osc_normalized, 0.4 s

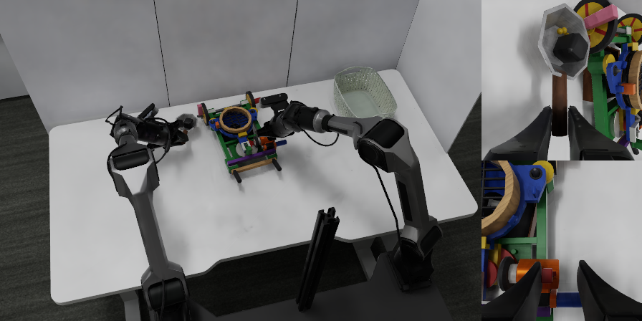R 449 -63 91, 50 7 -86, 13 -99 -1, 32. L 500 207 63, 23 -67 -70, -2 -73 69, 14. Camera -433 230 1231, 57 -12 -81, -21 -98 0

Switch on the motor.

[-0.079, 0.043, 0.118, -0.002, 0.003, 0.001, 0.35, 0.000, 0.000, 0.000, 0.000, 0.000, 0.000, 1.00]
